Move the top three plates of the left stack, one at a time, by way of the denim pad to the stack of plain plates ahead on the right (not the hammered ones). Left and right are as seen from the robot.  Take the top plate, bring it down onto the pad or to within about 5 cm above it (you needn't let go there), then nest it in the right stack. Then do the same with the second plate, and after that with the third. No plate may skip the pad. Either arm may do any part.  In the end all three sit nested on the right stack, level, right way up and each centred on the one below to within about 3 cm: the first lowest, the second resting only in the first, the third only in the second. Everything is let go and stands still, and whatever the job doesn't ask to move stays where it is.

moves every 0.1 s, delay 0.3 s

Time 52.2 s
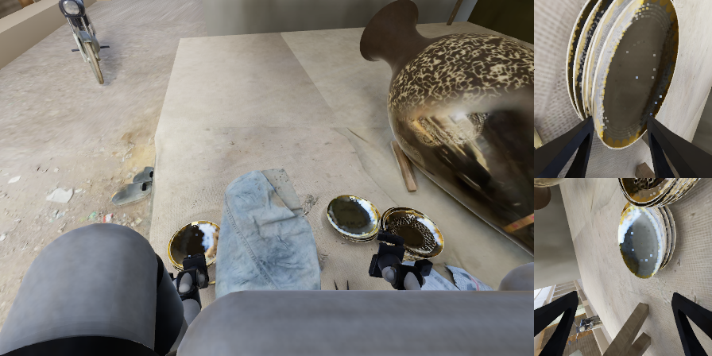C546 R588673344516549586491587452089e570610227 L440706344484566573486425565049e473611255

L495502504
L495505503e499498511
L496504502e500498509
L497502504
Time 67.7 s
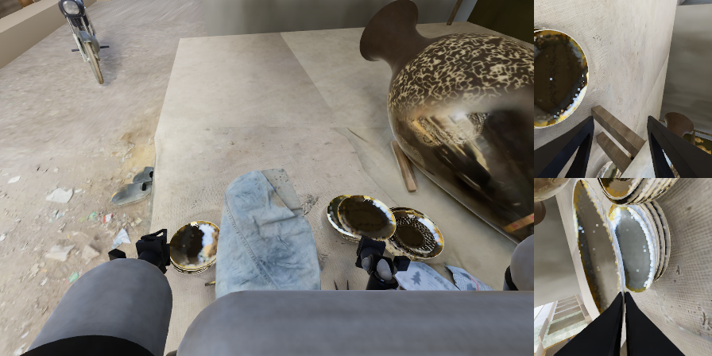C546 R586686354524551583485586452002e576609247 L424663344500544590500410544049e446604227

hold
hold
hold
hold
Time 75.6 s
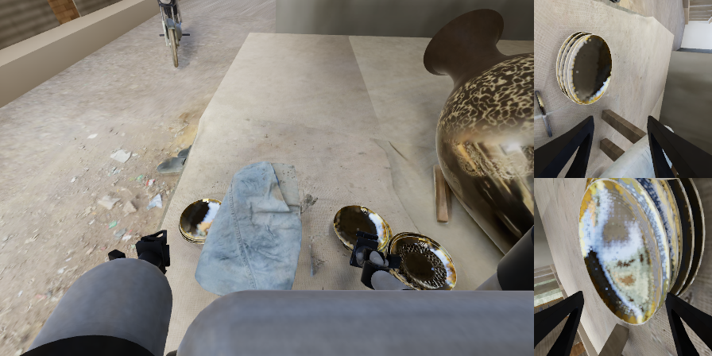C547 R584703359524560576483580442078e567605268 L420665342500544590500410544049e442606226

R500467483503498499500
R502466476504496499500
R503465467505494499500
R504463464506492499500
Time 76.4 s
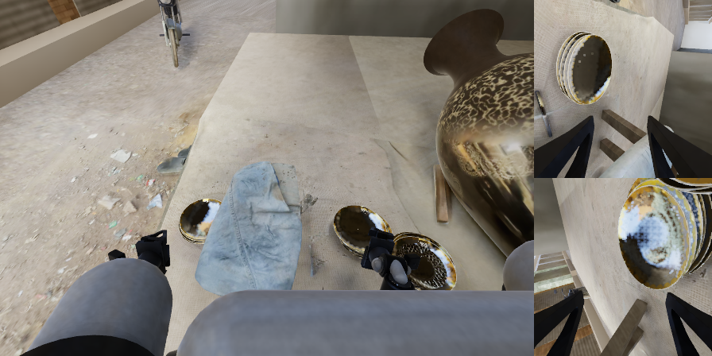C547 R585677347517550585490587451078e580607236 L420665342500544590500410544049e442606226

R495503497
R497501499
R497502499
R498502499
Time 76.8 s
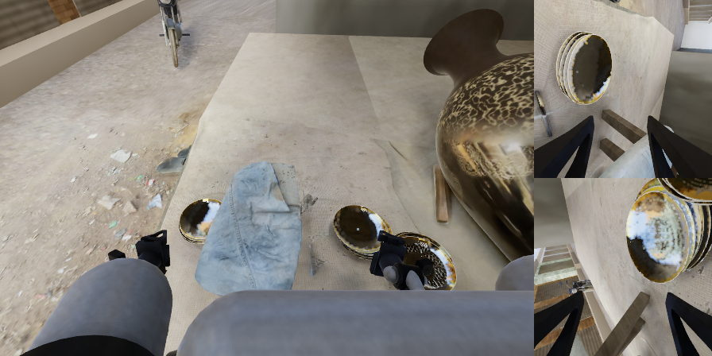C547 R585673343515548586491588453078e582605228 L420665342500544590500410544049e442606226

R498501499
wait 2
B502504495
B502509490
B503513486
B503517484
B502518483
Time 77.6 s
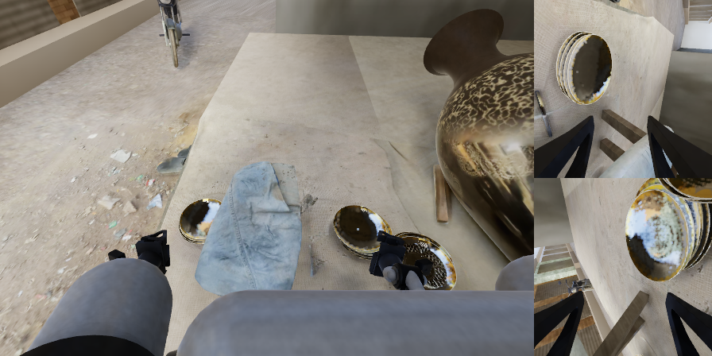C547 R585673343514549586491587452078e582605228 L420665342500545590500410545049e442606226

B502519483
B501519483
B502519483
B502519483
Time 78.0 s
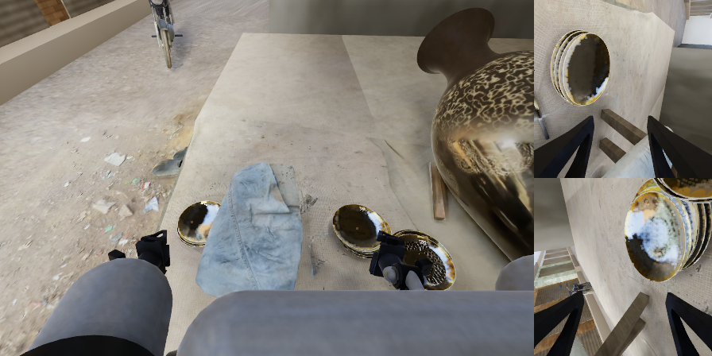C546 R587676344514549586491587452078e585608229 L422667343500545590500410545049e445608227

B502519483
B501520483
B501520483
B501520483
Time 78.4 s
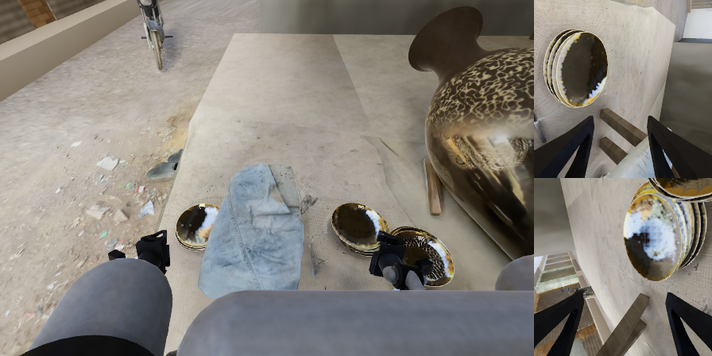C546 R591670347514549586491587452078e589602232 L426661347500545590500410545049e449602231

B501519483
B502519483
B502519483
B502519483
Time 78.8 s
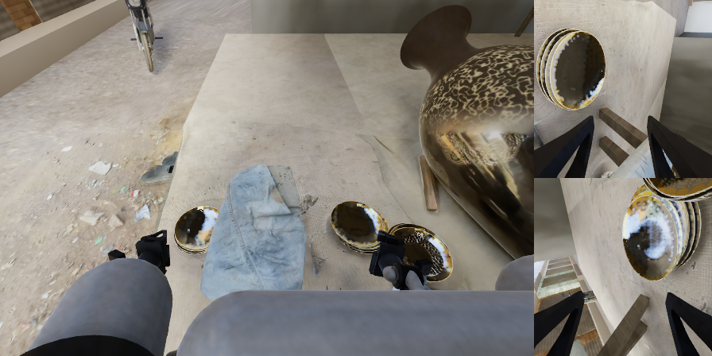C546 R589671342515549586491587452078e587603228 L424662342500545590501410545049e447603226

B501519483
B501519483
B501519483
B501519483
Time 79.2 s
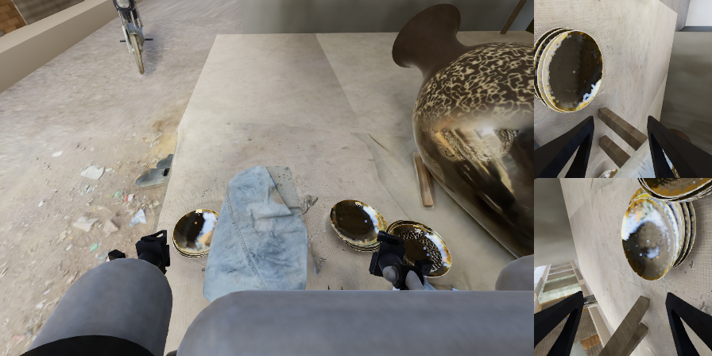C546 R591674344515549586490587452078e587606229 L426666344501545590501410545049e447606228

B501519483
B501519483
B502519483
B502519483
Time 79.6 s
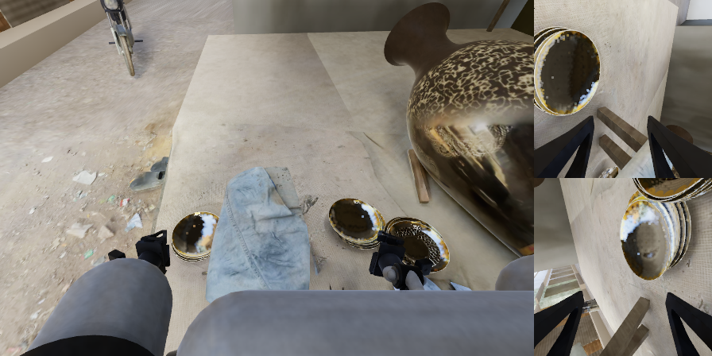C546 R589672345514549586491587452078e587605230 L424664345500545590500410545049e447605229

B502519483
B501519483
B501519483
B501519483
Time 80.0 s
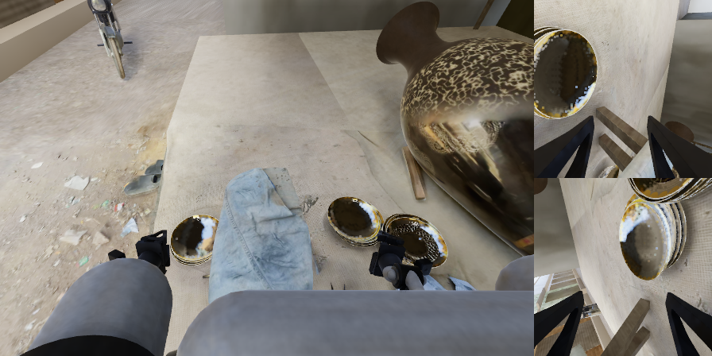C546 R592668346514549586491587452078e589600231 L427659346500545590501410545049e449600230

B501520483
B501520483
B501520483
B501514488
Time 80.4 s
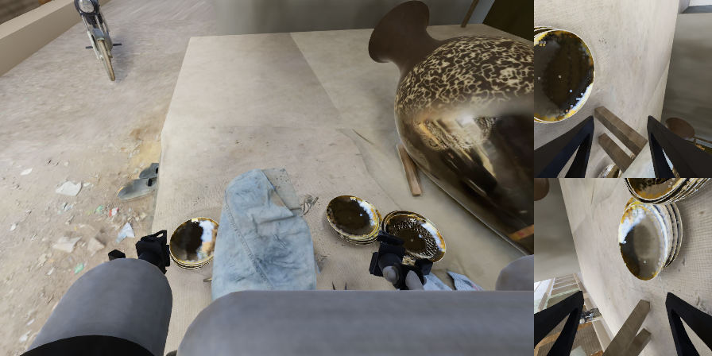C546 R585670343515549586490587452078e581602228 L420661344501545590501410545049e441602227

B500509493
hold
hold
hold
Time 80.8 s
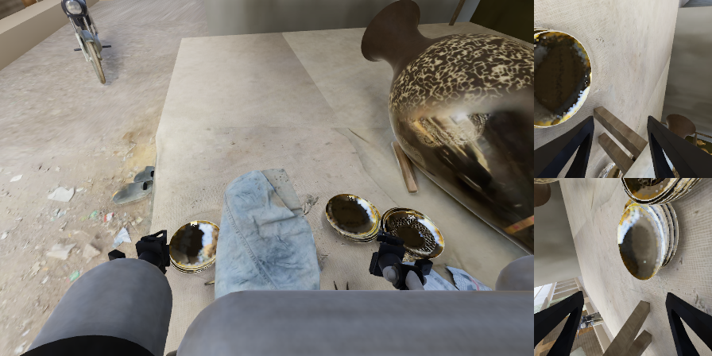C547 R587673346515549586491587452078e584605231 L422665346500545590501410545049e444605230

hold
L505511496498498500500
L511522491496495500500
L517532487493493499500
L518535484492493498500
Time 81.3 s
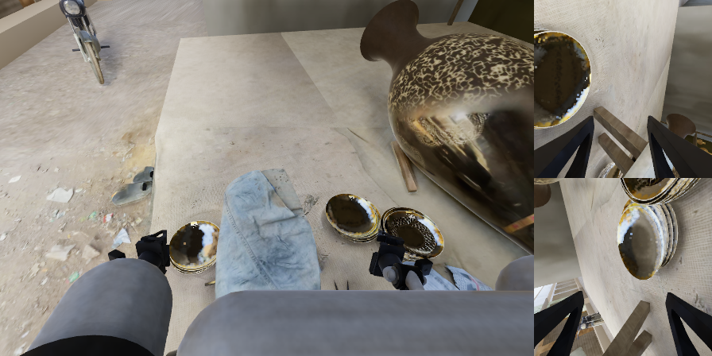C546 R588672344514549586491587452078e586604229 L423664343499545589500411545049e447605227

L514530486493494499500
L514531486493493499500
L515533485493493499500
L517533485493493498500e510504502
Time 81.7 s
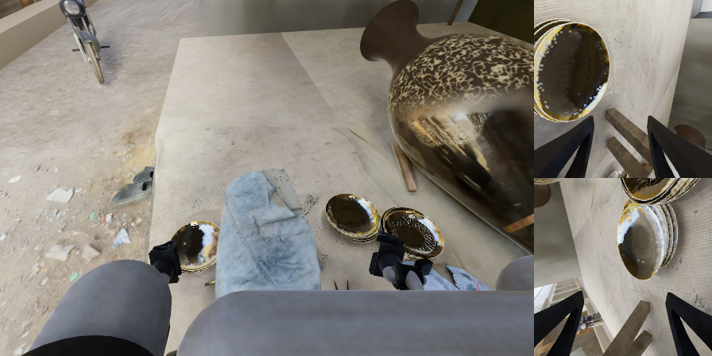C546 R588672344514549586491587452078e586604229 L429674339493551585496414551049e452607227

L512531490494494499500e505504507
L507527496495496499500
L503521501497496499500
L504513504499497500500
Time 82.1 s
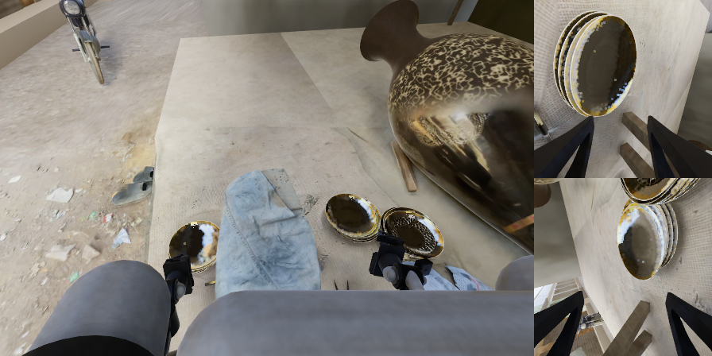C546 R588672344514549586491587452078e586604229 L435686334486559579490420559049e457609227

L503512505
L500511505
L498507507500500500500
L500505508
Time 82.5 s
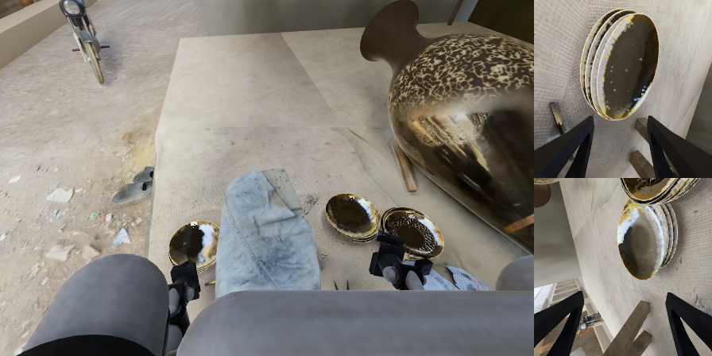C546 R588672344514549586491587452078e586604229 L438696332483564575486423563049e458610232

L501506507
L502507506e493499510
L502507506e493499510
L499504505
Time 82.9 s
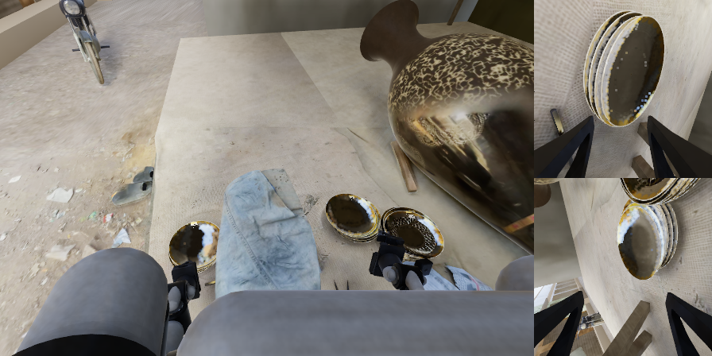C546 R588672344514549586491587452078e586604229 L436698334482565574486424563049e458610235

L494500502
L496499501
L497500501
L497500501
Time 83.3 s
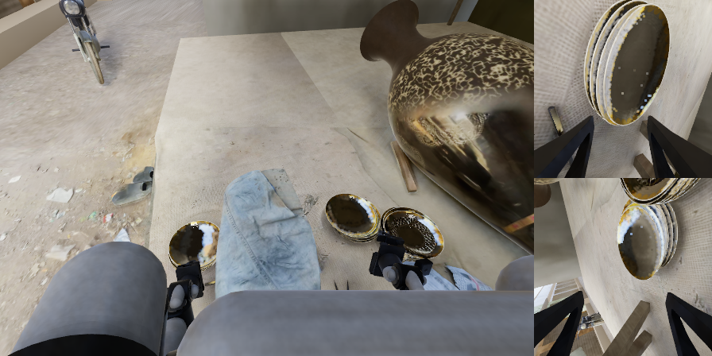C546 R588672344514549586491587452078e586604229 L438700336484565575486424563049e457610238

L497500501
L497500500
L497500500
hold
hold
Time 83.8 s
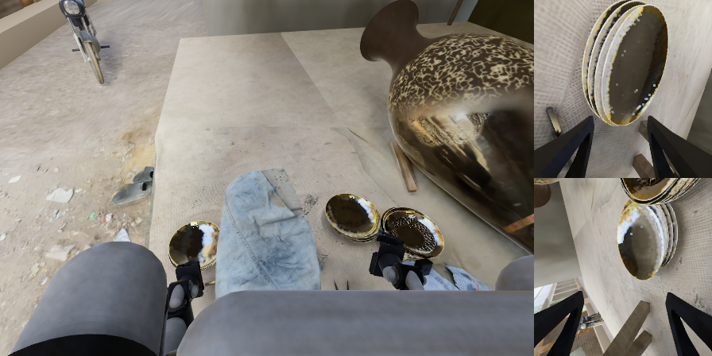C546 R588672344514549586491587452078e586604229 L438700336484564575486423563049e457610238

hold
L500509508498500502500
L500516515496500504500
L502510515498501503500
L506504515
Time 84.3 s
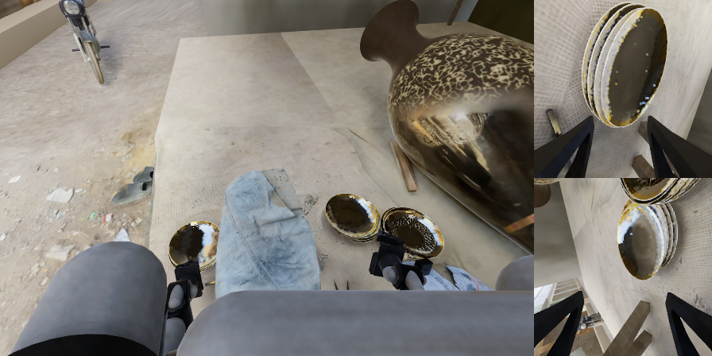C546 R588672344514549586491587452078e586604229 L437701336483565574486424563049e457610239

L502508510
L503511507
L506506511
L506501512
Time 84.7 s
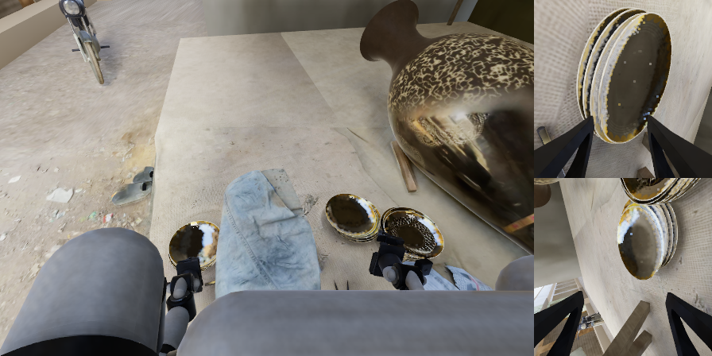C546 R588672344514549586491587452078e586604229 L435705340480566573488425565049e457609247

L505501509
L506502507
L506503507
L506502508
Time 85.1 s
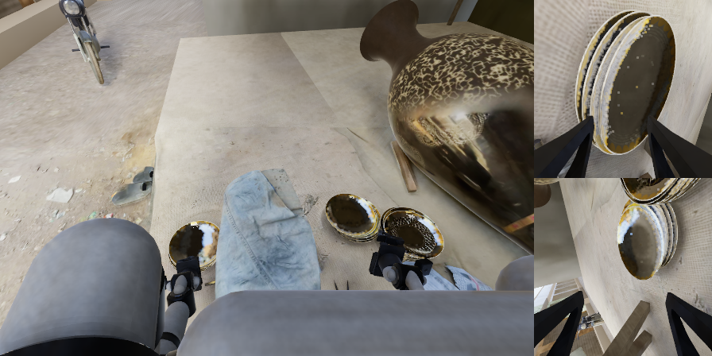C546 R588672344514549586491587452078e586604229 L434707342479566572488425565049e457609253

L505501508
L505504506
L505506504
L505506505
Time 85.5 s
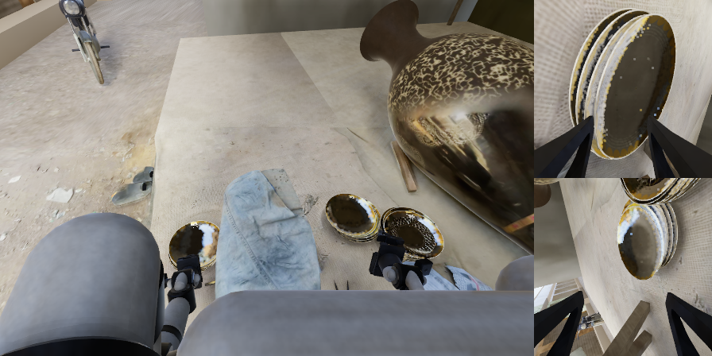C546 R588672344514549586491587452078e586604229 L434707344480566572488425565049e457608257

L505505507
L505503506
L505502503
L505501502
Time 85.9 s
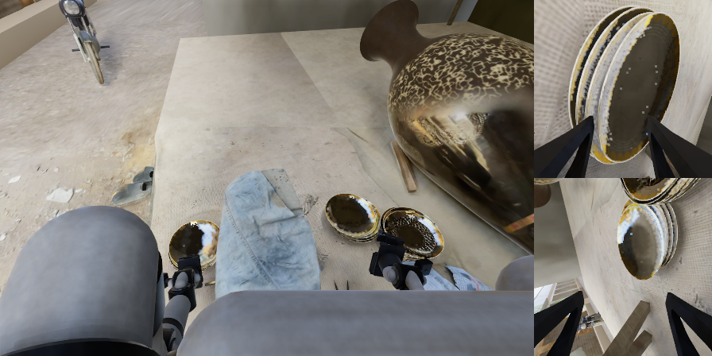C546 R588672344514549586491587452078e586604229 L434709345480566572488425565049e458607261

L505502500
L504501501
L504501501
L503501501
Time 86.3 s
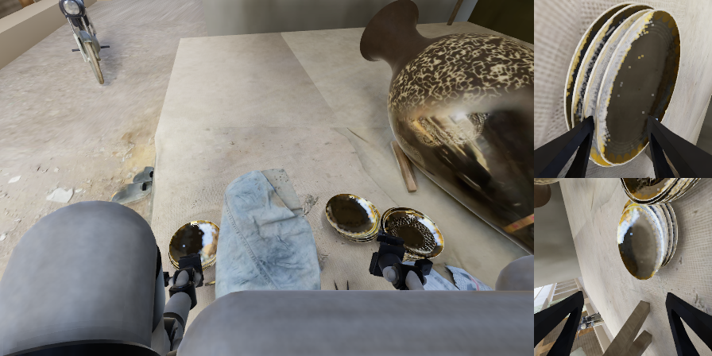C546 R588672344514549586491587452078e586604229 L434710346480566572488425565049e458606264

L502501501
hold
hold
hold
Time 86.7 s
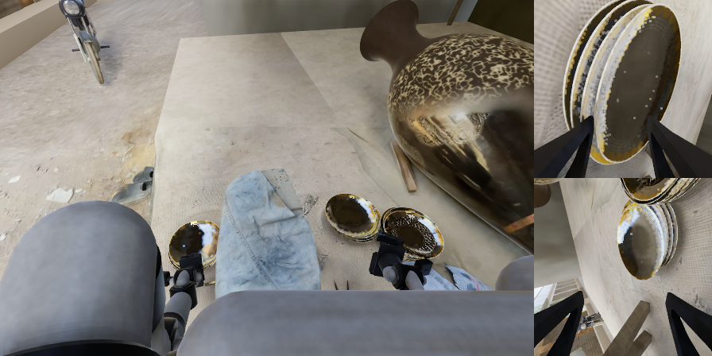C546 R588672344514549586491587452078e586604229 L435710346481566573489425565049e458606264

hold
L500501499500500500460
L500501499501500501460
L501500498501500501463
L501499498502499501484
L500498498503499501500
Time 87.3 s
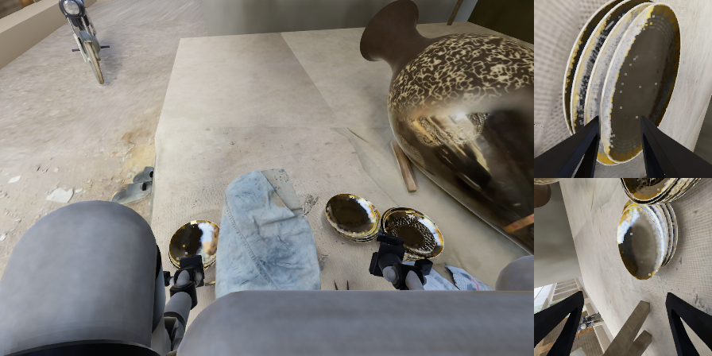C546 R588672344514549586491587452078e586604229 L435710346481566573489425565026e458606264

L499499497503500501500
L501494494505500499500
L503488492507500498497
L499482490507500499498
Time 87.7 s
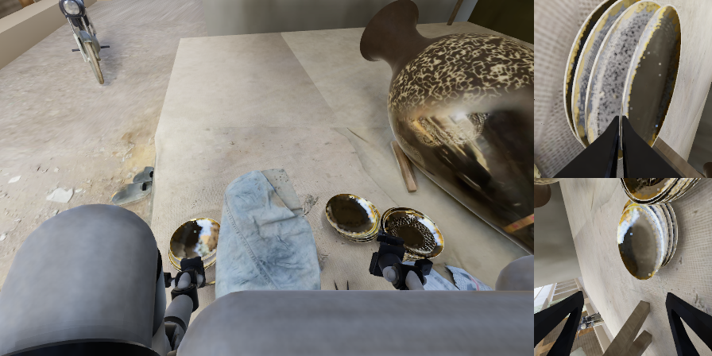C546 R588672344514549586491587452078e586604229 L436710346481564575489423563003e458607261

L494479489506500500498
L490473493505501501498
L488468497504502501498
L490468498503503501498
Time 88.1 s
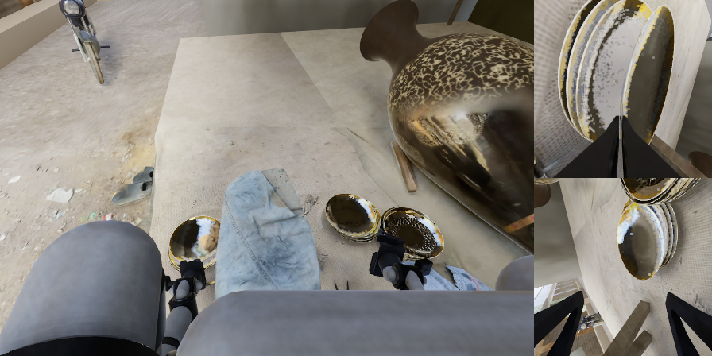C546 R588672344514549586491587452078e586604229 L437704343482557580488418556002e458609250

L492470497503503500498
L496484497
L499495498
hold
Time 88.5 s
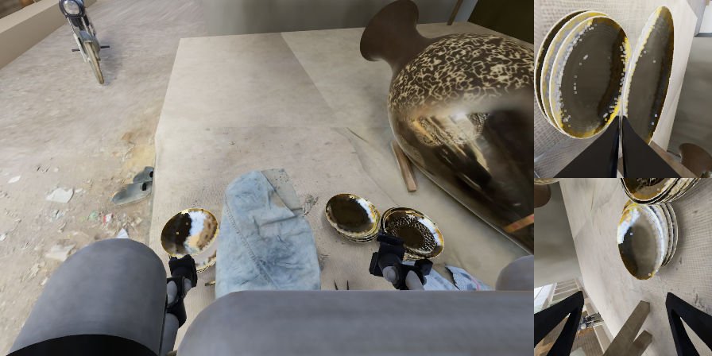C546 R588672344514549586491587452078e586604229 L433691343484552584491414551002e455609239

hold
L501499502
L501499502
L501499502
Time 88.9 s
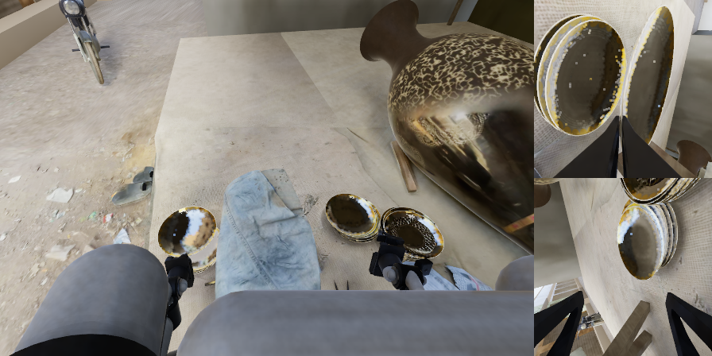C546 R588672344514549586491587452078e586604229 L432689342485551585492414550002e453609236

L501499502
hold
hold
hold
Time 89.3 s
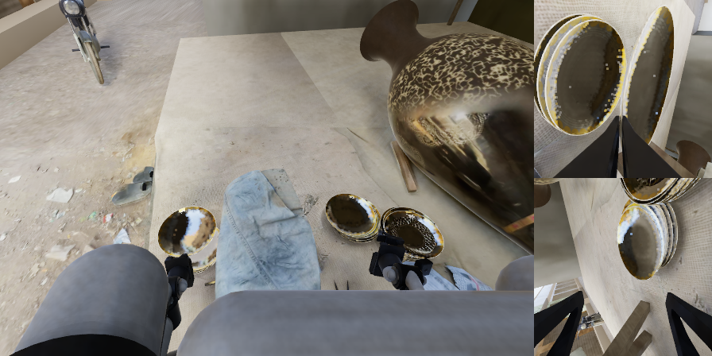C546 R588672344514549586491587452078e586604229 L432689342485551585491414550002e453609236

R500490501501492499475 L497486501501504501498
R499480502503485499475 L494472502503509502498
R502477502503484499485 L488465501504511504498
R501483500502486500500 L485468498503510504498
R498486499502487500500 L490470497503510503498
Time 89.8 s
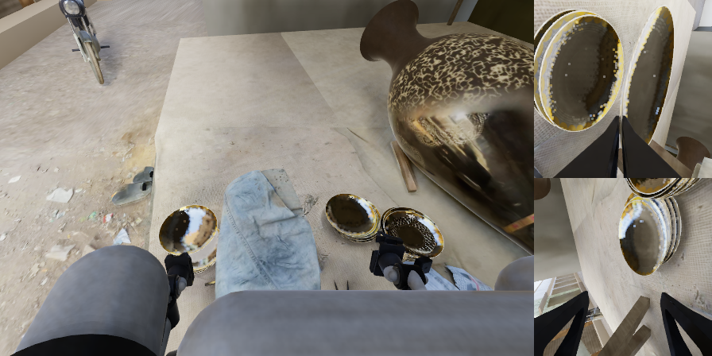C546 R587668345505547588497588453051e589602229 L432683343490549587495413549002e451607234

R499485499502488500500e511492496 L491469497503510503498
R499483500502488500500e509494497 L490468497503511503498
R498484500502488501500 L489467499503511503498
R498492499500492501500 L492481498502506502498
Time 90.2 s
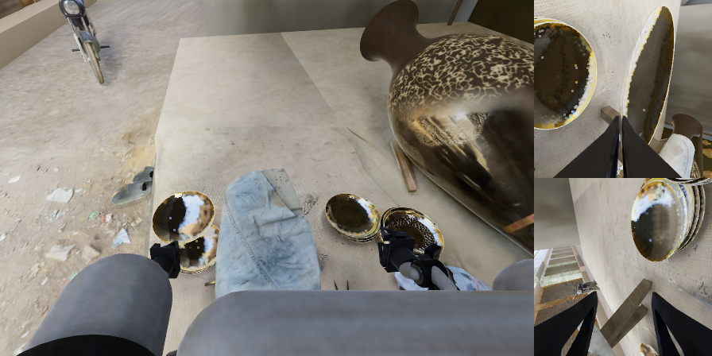C546 R587662345491545589505589456051e597597228 L428670344500544590504410544002e443603229

R499491499501492501500 L495481498502507501498e496497496
R497486500502489501500e505497501 L496474498503510501498e496497496
R500482501503488500500e505497502 L492468499504510502498
R495483500502486500500 L503467500504512502498
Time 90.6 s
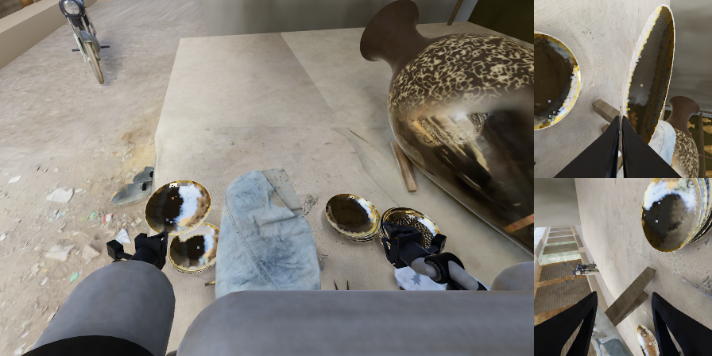C546 R587656345478543588511590458051e600594228 L425658344511541591513409540002e437599227

R488482498502483501500 L514468498503516501498
R486481498502483500500 L526477497502516501498e497498499
R486482500502485499500e504498508 L531486496501514502498e503503500
R484487498501488500500e499503505 L530494496499511501498
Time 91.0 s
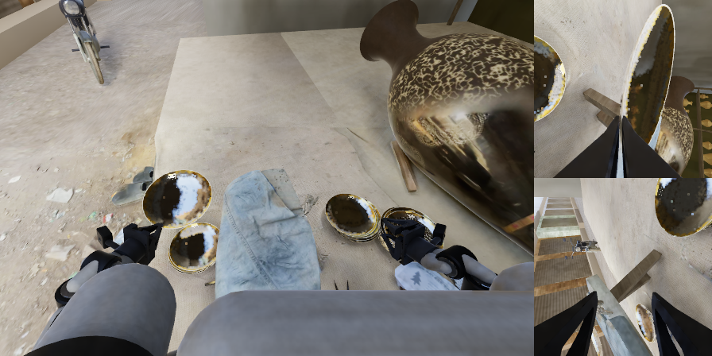C546 R583650344461540583517592464051e603592229 L426646344525538589521408533002e434596226

R478492497501490499500 L530498496498509501498
R471495494500489498500 L532502496498509502498
R464493493500488498500 L538502496499511502498
R479496495500492498500e499503503 L521503497499506501498e503504501
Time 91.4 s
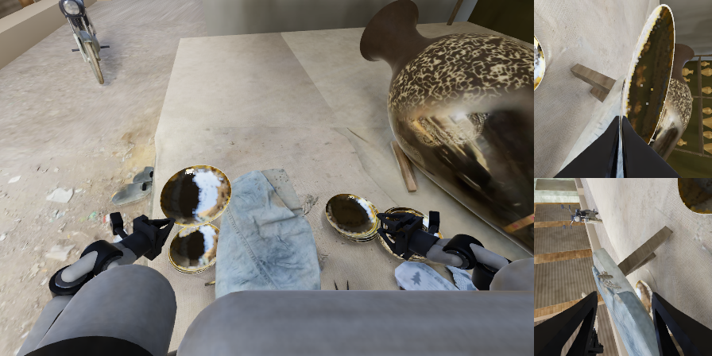C546 R577643344446538575524592470051e606590231 L437639343541537583528408527002e433595226

R478498495500493498500e497504502 L521501498499506502498e504504502
R471499494500493497500 L526501498499507502498
R461496492500491498500 L537500497499510501498
R475497496500494498500 L523501498499506501498
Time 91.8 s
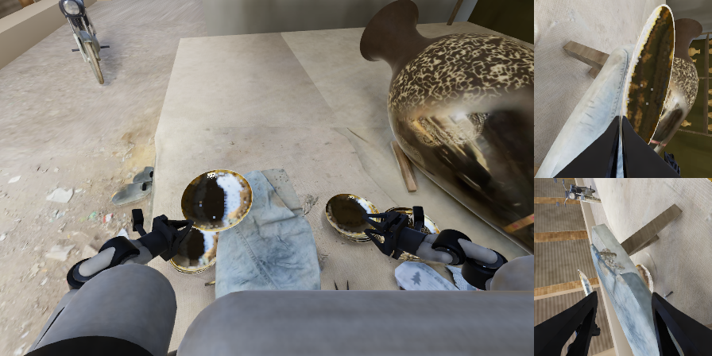C546 R567641341438540567530592473051e606590233 L450640341550540577533409526002e432595226

R477498497501494498500 L521501498499506502498
R471498496501492497500 L527502498499508503498
R461496493501491498500e504497513 L538501496499511502498e490495511
R477496498501495499500e507493512 L523500498500506501498e489493508
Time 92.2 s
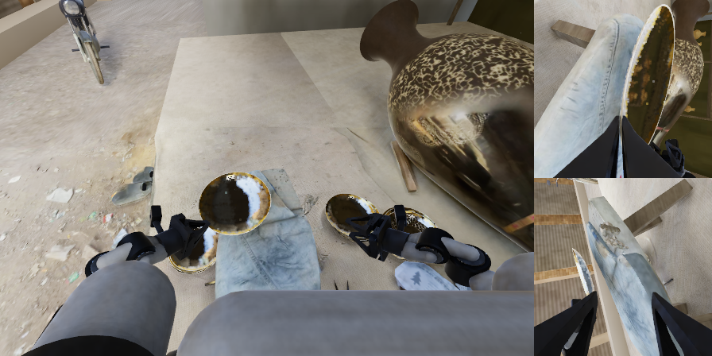C546 R555641338432542560535590476051e606591234 L461639340558542570536410523002e432596228

R480498499501495498500 L519502501500505502498
R477501501501494497500 L524505502499506502498
R471503499500494498500 L531506500499508502498
R484500502501497499500e502497513 L514503502500504501498
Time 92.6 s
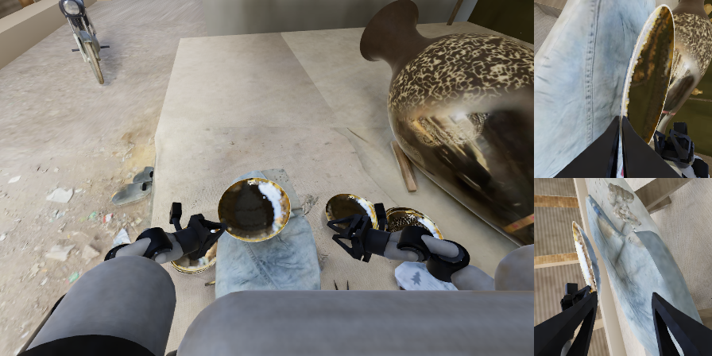C546 R542639336427544553540590481051e606590238 L474640339565545562542411520002e430594232

R492503505e504495513 L510505503499502500498e493495512
R495507506 L511510503498502500498e492494513
R494507507 L512510502499502500498
R492505506 L507507505500501501498
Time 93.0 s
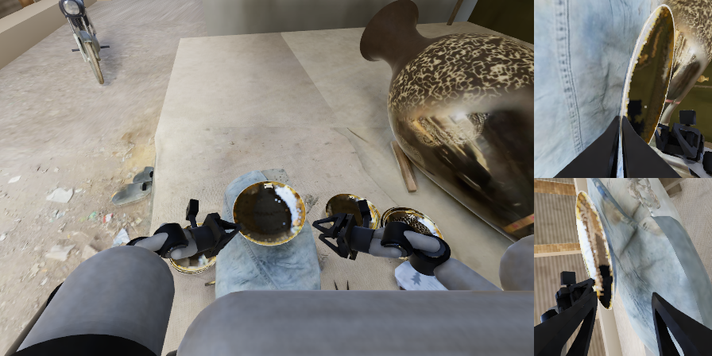C546 R533639335424544548542589483051e605591242 L483641338569546556545412518002e429594236

R495504506500500499500e503496512 L506504506
R496505506e505493513 L503504504e494495508
R499504506 L498504503e491492506
R499504507 L496504501
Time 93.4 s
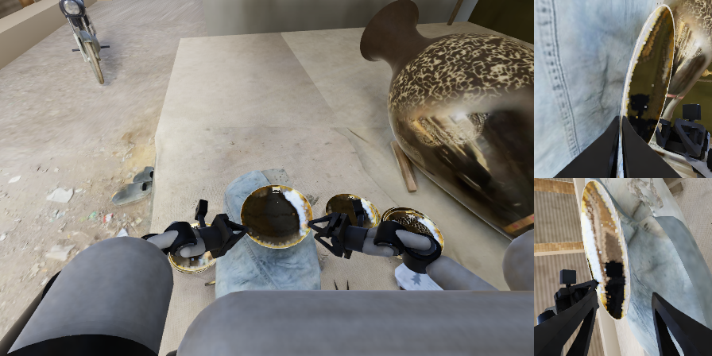C546 R530641336424544548542589484051e605591245 L488643338571548551546413517002e427592240

R496506504 L497502503
R495506505e500498509 L498501503
R498504505e502496509 L498501503e495495503
R501500504 L499501501e495495503
